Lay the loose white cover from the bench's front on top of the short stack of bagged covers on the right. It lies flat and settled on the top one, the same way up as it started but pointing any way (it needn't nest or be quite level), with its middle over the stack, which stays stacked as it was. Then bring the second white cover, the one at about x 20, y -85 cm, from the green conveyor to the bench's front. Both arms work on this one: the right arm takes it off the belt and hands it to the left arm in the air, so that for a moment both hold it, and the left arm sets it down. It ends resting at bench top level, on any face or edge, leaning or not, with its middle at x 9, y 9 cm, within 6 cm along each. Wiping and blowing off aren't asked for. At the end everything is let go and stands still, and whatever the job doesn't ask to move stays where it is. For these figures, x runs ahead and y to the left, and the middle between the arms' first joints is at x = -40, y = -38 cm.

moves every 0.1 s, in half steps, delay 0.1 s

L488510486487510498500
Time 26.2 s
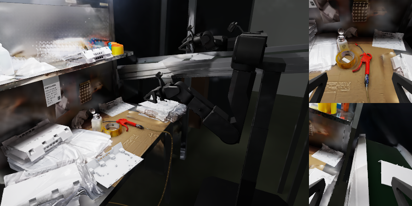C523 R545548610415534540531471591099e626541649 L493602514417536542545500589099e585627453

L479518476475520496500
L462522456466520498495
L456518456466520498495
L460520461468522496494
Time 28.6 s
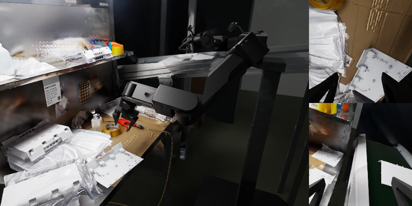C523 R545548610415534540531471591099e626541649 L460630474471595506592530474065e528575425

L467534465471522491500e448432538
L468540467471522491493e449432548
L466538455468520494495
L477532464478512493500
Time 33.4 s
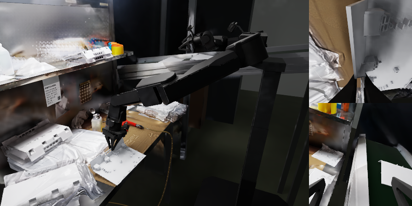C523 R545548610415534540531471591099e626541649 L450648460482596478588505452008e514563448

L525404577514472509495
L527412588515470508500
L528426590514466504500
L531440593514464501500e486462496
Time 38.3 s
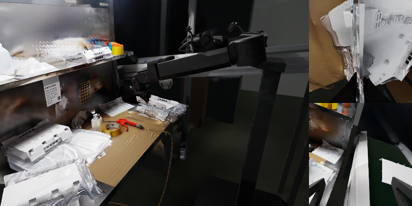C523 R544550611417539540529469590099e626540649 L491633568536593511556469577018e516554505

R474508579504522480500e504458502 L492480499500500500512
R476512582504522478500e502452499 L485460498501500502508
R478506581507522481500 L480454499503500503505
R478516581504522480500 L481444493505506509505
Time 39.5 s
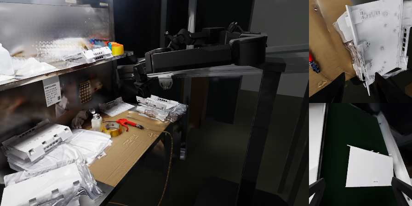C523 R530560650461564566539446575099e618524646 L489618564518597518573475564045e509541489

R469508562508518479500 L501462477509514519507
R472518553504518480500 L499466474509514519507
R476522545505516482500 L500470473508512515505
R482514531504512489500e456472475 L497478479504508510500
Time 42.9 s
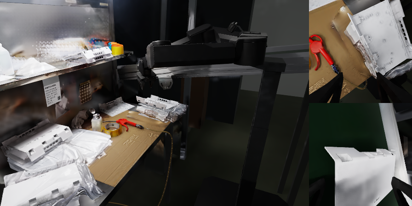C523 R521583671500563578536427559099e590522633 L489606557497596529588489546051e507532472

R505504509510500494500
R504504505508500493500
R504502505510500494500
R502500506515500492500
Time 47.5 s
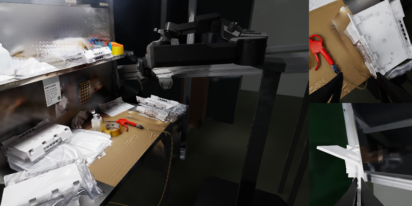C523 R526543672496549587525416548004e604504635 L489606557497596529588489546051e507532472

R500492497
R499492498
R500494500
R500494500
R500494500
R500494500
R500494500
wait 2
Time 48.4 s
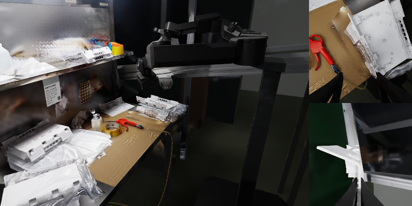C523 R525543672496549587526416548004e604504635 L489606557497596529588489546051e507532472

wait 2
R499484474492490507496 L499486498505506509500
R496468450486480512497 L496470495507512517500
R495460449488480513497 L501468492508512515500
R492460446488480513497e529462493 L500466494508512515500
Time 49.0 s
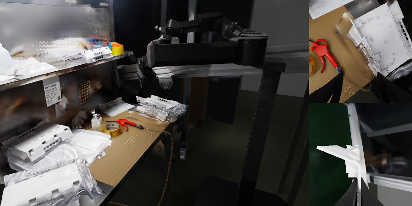C523 R526539667487553584526420555004e608502636 L488602556491594533591494541051e507531469

R491466436485478513497e526460490 L503470495507514517500
R496460447494482511497 L503472495508512515500
R495464440486478512497 L503466495510516518500
R495464430482474516496 L502460493511518522500
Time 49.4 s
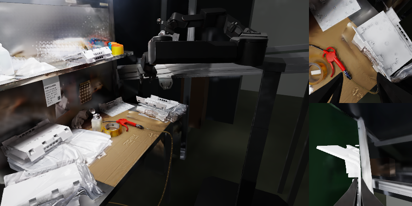C523 R524532656472559576524428565004e613495635 L487596556483590540594504533051e508527464

R492454424482472519497e536472495 L502456490511518522500
R489456424483474517497e529468491 L501458492510516520500e505494461
R495468449494484511497 L503474495506512513500e503502473
R489488445489480509497 L506470498511512512500
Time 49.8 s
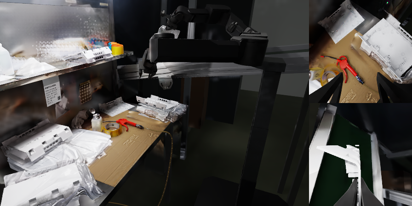C523 R523524642453563562520439577004e620492635 L486588554474584548596517522051e509524457

R487488434485476513497 L503466497512516519500
R492490451488482511497e511496501 L505472496509512513500
R491500447488482511497e507500502 L499464496509510513500
R487496440486480515497 L500460500510516520500
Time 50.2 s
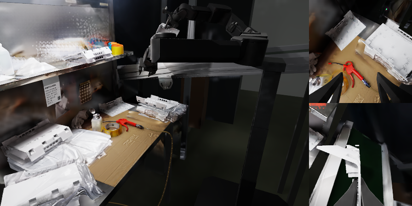C523 R520522632440563549513448584004e622492636 L486583553470577556595527515051e510523452

R489494445488482511497 L500468497508510515500
R488506447487480509496 L499468493509510513500
R483514438484478512497 L502462496512516519500
R488514450488482508497 L499468493509510513500
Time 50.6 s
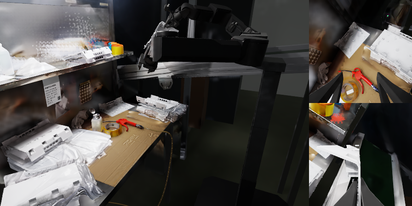C523 R518520621428561534506457590004e622493636 L485576552466569564592538508051e511522448

R485516447488482508497 L498468494509510513500e506504476
R478518439483478515497 L502464499509514519500
R484522445487482509497 L502468499511510512500
R487532445487482506497 L502474496508510512500
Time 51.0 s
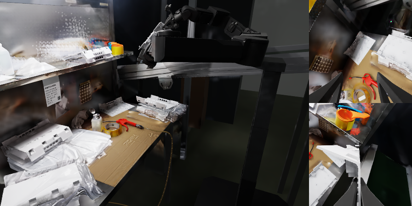C523 R514522610420556518497465594004e620498638 L484569551464561571587549503051e513521442

R477528438485478513496 L500466497510514518500
R481530439487480509497 L499464496510512515500
R480540438488482505497 L495462494509508513500
R475538432488478511496 L497460497510512518500
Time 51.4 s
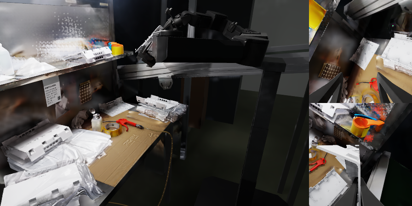C523 R511527601414551504489473596004e617504640 L484564550464553577582558499051e514520439

R474542425487476509497e457550503 L499460498510512518500
R474550425487478506497e453554501 L498464494509510516500
R471548424488478511496 L499464496509512516500
R474546427489478509496 L499464496509510513500
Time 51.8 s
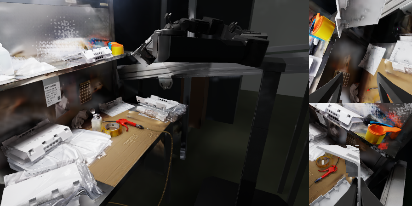C523 R507534591410543489479480596004e612512642 L484558549465544583573568495051e516519435

R482534446493484504496 L496472498506506510500e504508489
R483528456493488504497 L496476498505506509500e502510490
R481522461492490507497 L496480501508504506500
R483528459493490504497 L493492495504502505500
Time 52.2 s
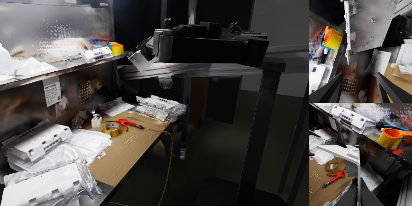C523 R504540583410537479471484595004e607518641 L485552549468537587567574493051e517519433

R483528462496490501496 L493494495504502505500
R483518472497492503497 L493490498504502505500
R483512478497494503497 L493492498503502503500
R484516479496496501497 L493492498503502503500
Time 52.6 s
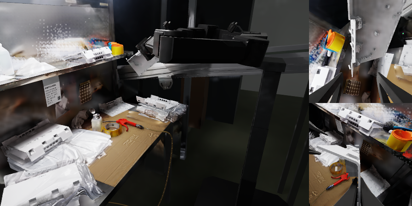C523 R502543579410535473467486593004e604522641 L485550549469534589564576493051e517520432

R486516478497496503497 L490490498
R486516475497494503497 L489490496503500503500
R487516477496494501497 L490490498504500505500
R487512482 L489492496
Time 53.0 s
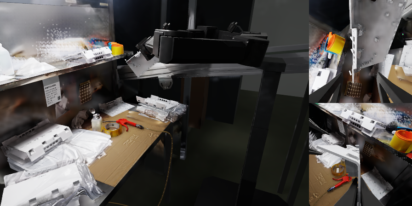C523 R501545577410533471465487593004e603523640 L485550549470533590563577492051e517520432

R490506485 L492496497
R491502487 L493496498
R492502485 L494496500
R492502485 L494496500
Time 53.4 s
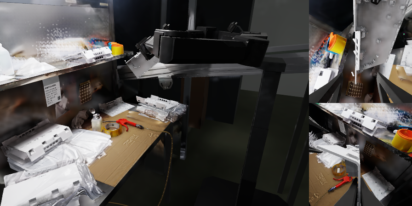C523 R501546576410533470465488593004e602524640 L484549548470532590562578493051e518520431

R492502485 L494498500
R494502490
R496500498
R497500500
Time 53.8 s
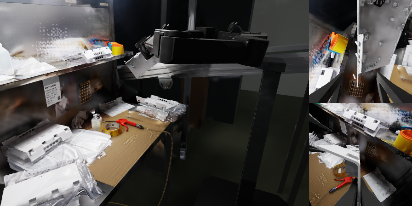C523 R500547575411533469464488592004e601525640 L484548548469532590562578494051e518520431

hold
hold
hold
hold
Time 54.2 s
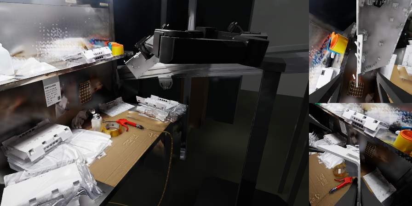C523 R500546575411532469464488592004e601525640 L484548548469532590562578494051e517520432

hold
L497502524500502503500
L496500544
L499500544498504501500
L508502546498506501493
L499504535500502503493
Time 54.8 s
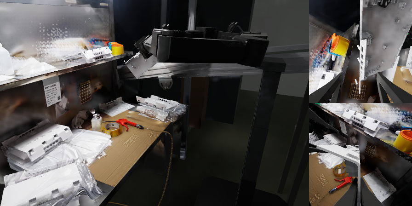C523 R500546575411532469464488592004e601525640 L482548553469531590561579494050e516520436

L499506535500502503495
L504508531
L504506526497504500494
L501508523497502500494
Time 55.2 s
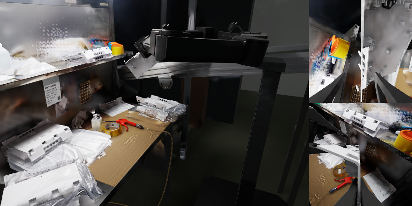C523 R500546575411532469464488592004e601525640 L481549557469530590559580493043e514520440

L503508524
L505508527
L504510526
L504510520
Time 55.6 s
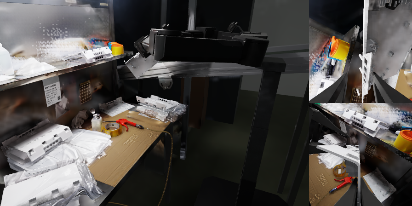C523 R500546575411532469464488592004e601525640 L480549560469531590559580493038e513520443

L505508514500502500487
L506506510500502500487
L508506509499502498493
L509504511
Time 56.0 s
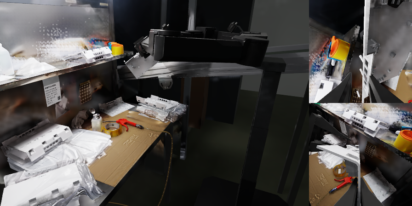C523 R500546575411532469464488592004e601525640 L479549561469530590559580494024e513520444

L509504511
L508502509
L504502505500502500476
L501502502500500500476
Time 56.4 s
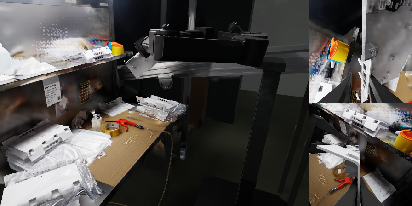C523 R500546575411532469464488592004e601525640 L480549562470530590559580493018e512520445

L500502500500500500488
R503504497
R502504499
R502504499
R502504499
R502504499
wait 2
R502502499500500500527
R500502500500500500527
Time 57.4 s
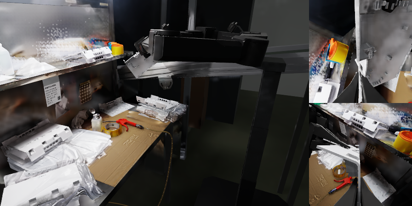C523 R500546575410532469464488593006e601525640 L481550562470530590559580493003e512520445

R500502500500500500520
hold
hold
hold
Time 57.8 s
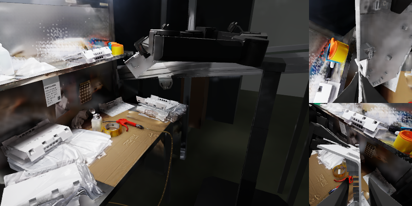C523 R500546575410532469464488593029e601525640 L480550562470530590559580493003e512520445

hold
R520478504500500500521
R538458510500500500521
R549440513500498503517 L494522478486502499497
R546430531501502507506 L490544458473506497497
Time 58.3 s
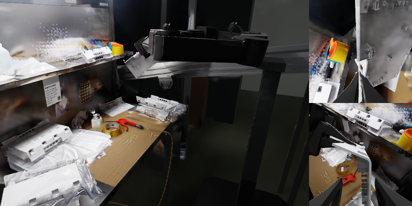C523 R503544573412534467462489592049e602524640 L481551562471532590559580491003e512520445

R535450531501504504500 L483534459479504500497
R536456519500502503506 L471520451483500502497
R540450518500502503506 L474530446476502500497
R535448522 L476524455479500500497
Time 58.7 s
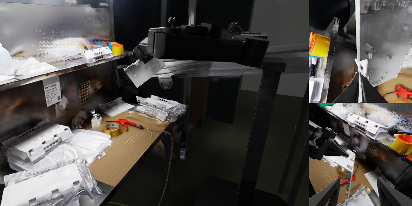C523 R510536575412534467462489592057e609520642 L481561555477549584560575473003e513518443

R521466521 L475528453479500500497
R509486513 L478534448474504501497
R506492513 L476524455480502502497
R506492513 L473526452480500502497e503500492
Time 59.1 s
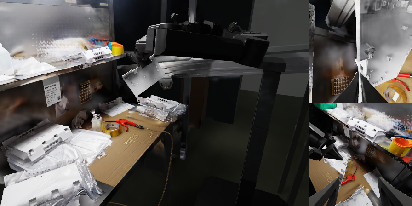C523 R513532576411532468462488592058e613518643 L479570547482564575560568457003e514515443

R505492514 L477536446474504501497e502500496
R506492513 L480526459482500497497
R505492512 L479530458480500499497
R504494507 L483544451473506500497
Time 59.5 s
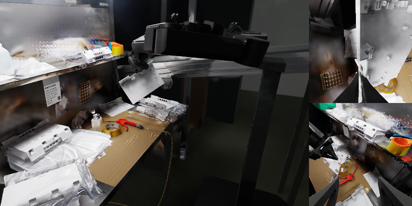C523 R513532578411532468463488592058e613518644 L476577538485575564559559445003e514515443

R501496502 L481532461479502500497
L481526466479502500497
L487534464473508500497
L488526474479506500497
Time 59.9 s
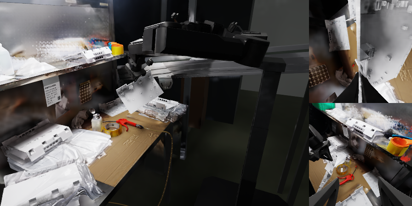C523 R513531578411532468463488592058e614518644 L473587528488586550558547433003e514515445

L486532469477506499497
L486538459473508500497
L486532469477504501497e493508519
L491534468477504499497e493514519
